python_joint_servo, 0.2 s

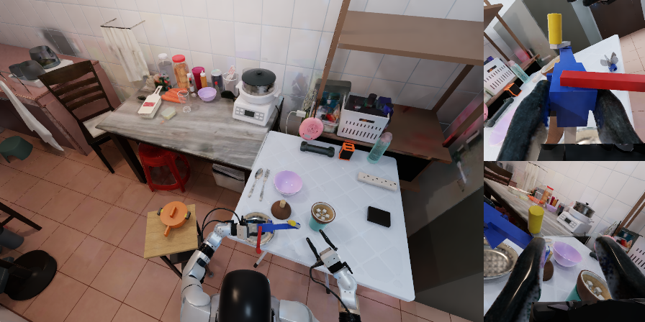R joints 31 -54 -29 -20 46 -16 33, 256 -242 248, 88 47 9, 40 -82 42, 44. L joints -41 24 -33 24 -19 -28 -51, 307 -64 183, 9 -100 -1, -83 -7 -56, 33. Camera -66 -7 1034, 65 4 -76, 4 -100 -2
right.servo_j([0.537, -0.944, -0.502, -0.353, 0.796, -0.280, 0.582])
right.gripper.move(0.044)
left.servo_j([-0.719, 0.415, -0.581, 0.420, -0.324, -0.493, -0.890])
left.gripper.move(0.033)

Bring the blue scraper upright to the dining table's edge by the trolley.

left.servo_j([-0.655, 0.409, -0.522, 0.364, -0.543, -0.386, -0.932])
left.gripper.move(0.000)
